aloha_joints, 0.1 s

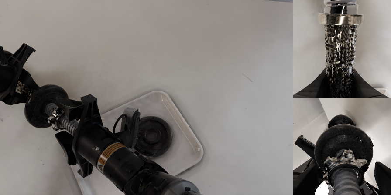R joints 48 121 -63 0 -40 118, 323 164 106, 54 79 -28, -54 8 -83, 68. L joints 6 112 -73 -35 53 -29, 396 261 63, 16 -42 -90, 82 -45 35, 23. Camera 92 -18 647, 48 5 -88, 11 -99 0
[0.103, 1.955, -1.268, -0.609, 0.931, -0.513, 0.23, 0.836, 2.119, -1.104, 0.008, -0.695, 2.061, 0.69]

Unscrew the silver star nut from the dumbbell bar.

[0.103, 1.955, -1.268, -0.609, 0.931, -0.513, 0.00, 0.833, 2.120, -1.109, -0.007, -0.691, 2.085, 0.68]
